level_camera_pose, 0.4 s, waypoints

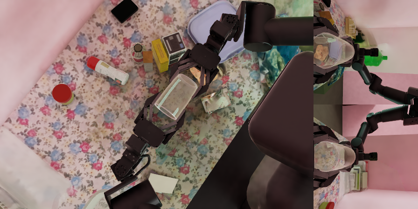R 68 997 241, -59 1 -81, -81 -1 59, 66. L 38 999 201, 58 -1 81, 81 1 -58, 70. Camera 1199, 0 98 20, 100 0 0
R517749310441501419419499559066 L510750300558499581581501442070

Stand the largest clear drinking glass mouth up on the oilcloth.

R517749310441501419419499559058 L510750300558499581581501442057
